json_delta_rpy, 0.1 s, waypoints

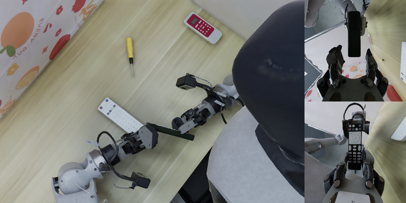R 213 46 134, 13 98 15, 32 10 -94, 41. L 266 109 156, -21 -97 -10, 35 2 -94, 66. Camera 151 215 1206, 16 -16 -97, -71 -71 0

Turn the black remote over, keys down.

{"right": {"position": {"x": -0.1, "y": 0.4, "z": 0.2}, "rotation": {"roll": 0.1, "pitch": 0.1, "yaw": 0.0}, "grip": 0.18}, "left": {"position": {"x": -1.3, "y": -6.7, "z": -0.3}, "rotation": {"roll": 0.0, "pitch": -0.3, "yaw": -0.2}, "grip": 0.18}}
